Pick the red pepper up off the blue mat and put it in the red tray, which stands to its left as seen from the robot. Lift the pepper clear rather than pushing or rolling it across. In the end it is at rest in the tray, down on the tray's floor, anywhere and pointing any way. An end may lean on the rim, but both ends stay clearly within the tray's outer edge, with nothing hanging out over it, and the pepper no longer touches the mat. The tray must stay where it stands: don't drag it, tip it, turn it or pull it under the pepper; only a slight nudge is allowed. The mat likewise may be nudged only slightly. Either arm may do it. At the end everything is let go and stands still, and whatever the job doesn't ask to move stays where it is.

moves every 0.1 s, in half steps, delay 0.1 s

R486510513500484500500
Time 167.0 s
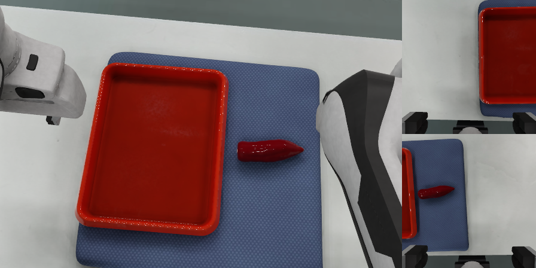C566 R562659317498600498599502487079e551587201 L436661328498600497600501491079e426587212

R470520524500466500500
R450538541502446500500
R442548551502434500500
R442554553502430500500
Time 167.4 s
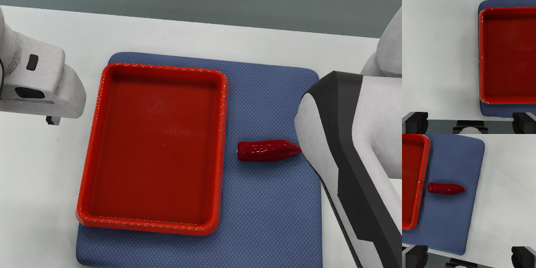C566 R553666324499600498597502524079e553584209 L436661328498600497600501491079e426587212

R444556553500430500500
R450560550500430500500
R451564545502430502500
R456572540502430502500
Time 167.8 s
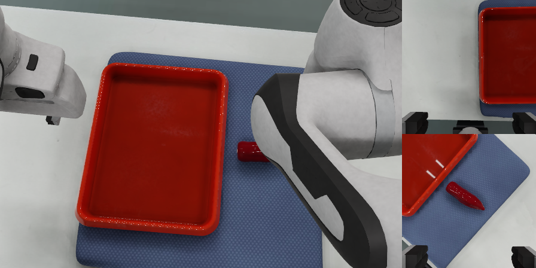C566 R541679333500600498571502570079e555580225 L436661328498600497600501491079e426587212

R462576537502430502500
R469582532502430500500
R473586529502430500500
R485578517502438500500
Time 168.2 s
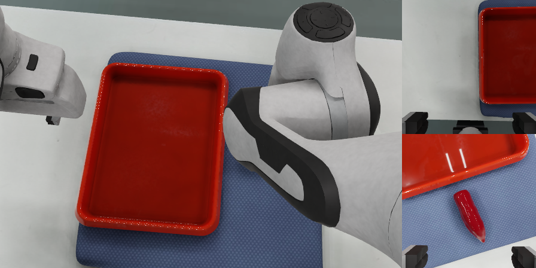C566 R534695339500600499526501597079e553580241 L436661328498600497600501491079e426587212

R490570512502448500500
R499546506500464502500
R499532504500474502500
R500514502500488502500
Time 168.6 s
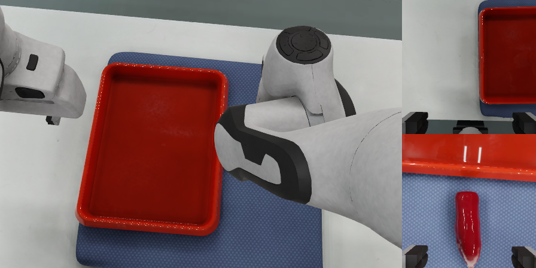C566 R533706341500600499496501600079e550581251 L436661328498600497600501491079e426587212

R498506502
hold
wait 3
R496524499
R493544497
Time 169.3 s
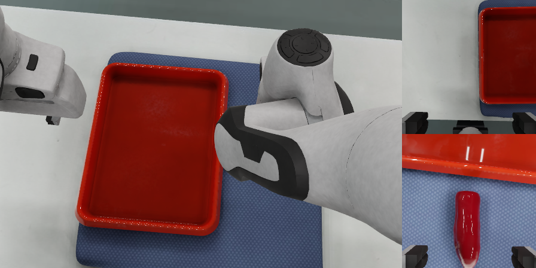C566 R532708341500600500495500600079e549582254 L436661328498600497600501491079e426587212

R493552497
R494538499502500498500
R496522499
R498520498
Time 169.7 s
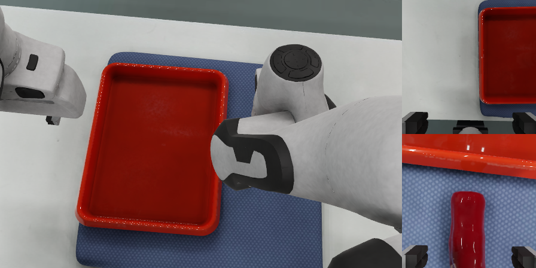C566 R531716340501600500495500600079e547583260 L436661328498600497600501491079e426587212

R500520498
R500516500
R498514500
R498514500
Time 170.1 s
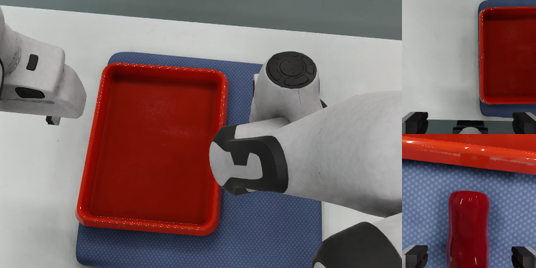C566 R531720340501600500495500600079e546585263 L436661328498600497600501491079e426587212

R498516500
R500510500
hold
hold
